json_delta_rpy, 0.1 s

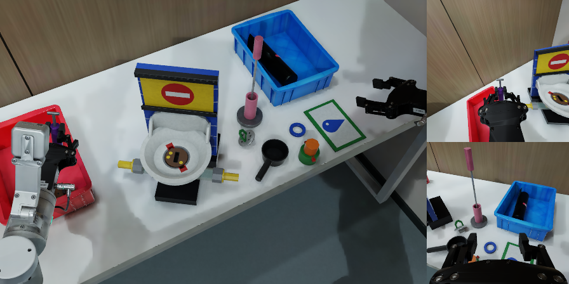R 488 -267 206, 85 32 -43, 35 -94 0, 53. L 660 290 225, 90 -41 -14, -43 -89 -17, 16. Camera 151 252 830, 50 -26 -83, -46 -89 0

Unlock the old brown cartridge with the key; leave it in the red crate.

{"right": {"grip": 0.76}, "left": {"position": {"x": -4.6, "y": -11.3, "z": 7.6}, "rotation": {"roll": -3.0, "pitch": -0.4, "yaw": -6.3}, "grip": 0.00}}
